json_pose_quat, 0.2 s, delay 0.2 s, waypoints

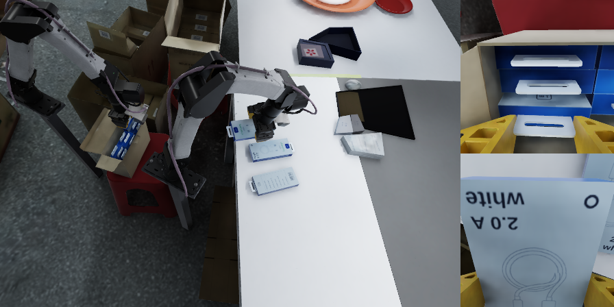R 266 -482 90, 6 25 -97, -70 -68 -22, 66. L 135 11 -66, 1 -2 -100, -97 -23 -1, 40. Camera -275 -604 865, 46 17 -87, 47 -88 7
{"right": {"position": [0.266, -0.482, 0.090], "rotation": [0.128, -0.915, 0.382, 0.023], "gripper": 0.066}, "left": {"position": [0.135, 0.011, -0.066], "rotation": [0.003, 0.785, -0.620, 0.012], "gripper": 0.040}}

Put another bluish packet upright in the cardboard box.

{"right": {"position": [0.282, -0.339, 0.102], "rotation": [0.232, -0.841, 0.474, 0.122], "gripper": 0.061}, "left": {"position": [0.133, 0.008, -0.063], "rotation": [0.000, 0.787, -0.617, 0.008], "gripper": 0.046}}
